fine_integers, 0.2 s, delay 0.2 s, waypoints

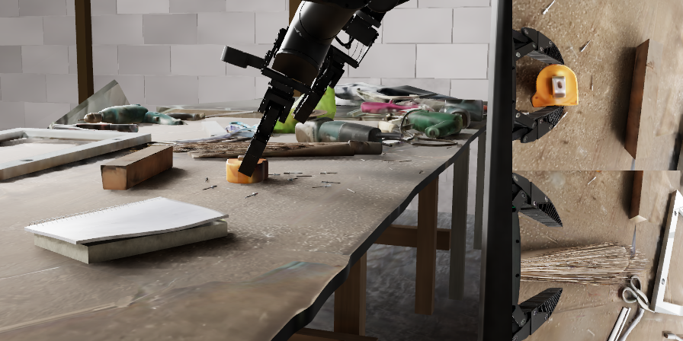R 258 -384 79, 53 9 -84, 18 -98 0, 105. L 296 -67 23, 41 7 -91, 18 -98 0, 75. Camera -23 1308 243, 21 -96 -16, -98 -21 0
25811,-38449,7896,-29605,-2667,-8649,10520,29605,-6690,2279,-30215,-2670,-6625,7540

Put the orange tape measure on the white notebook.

25806,-39710,7539,-29741,-2678,-8169,10520,29516,-6644,2313,-30176,-2768,-6613,4953
